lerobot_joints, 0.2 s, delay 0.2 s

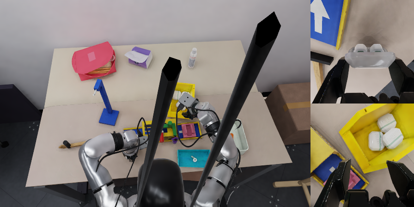R joints -86 -52 61 30 39 49 39, 419 -153 113, 47 23 -85, 73 -65 22, 52. L joints -109 48 -105 -10 -103 68 10, 247 113 44, 9 8 -99, -92 -38 -12, 53. Camera -49 21 1004, 49 -3 -87, -5 -100 1
{"right_j1.pos": -86.1, "right_j2.pos": -52.0, "right_j3.pos": 60.7, "right_j4.pos": 29.9, "right_j5.pos": 39.0, "right_j6.pos": 48.9, "right_j7.pos": 39.0, "right_grip.pos": 64, "left_j1.pos": -109.4, "left_j2.pos": 48.2, "left_j3.pos": -105.1, "left_j4.pos": -9.8, "left_j5.pos": -103.1, "left_j6.pos": 68.3, "left_j7.pos": 10.1, "left_grip.pos": 65}

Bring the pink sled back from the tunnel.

{"right_j1.pos": -90.8, "right_j2.pos": -52.9, "right_j3.pos": 72.8, "right_j4.pos": 33.2, "right_j5.pos": 28.9, "right_j6.pos": 38.1, "right_j7.pos": 58.4, "right_grip.pos": 72, "left_j1.pos": -102.9, "left_j2.pos": 68.2, "left_j3.pos": -102.9, "left_j4.pos": -25.8, "left_j5.pos": -102.0, "left_j6.pos": 52.0, "left_j7.pos": 23.6, "left_grip.pos": 51}
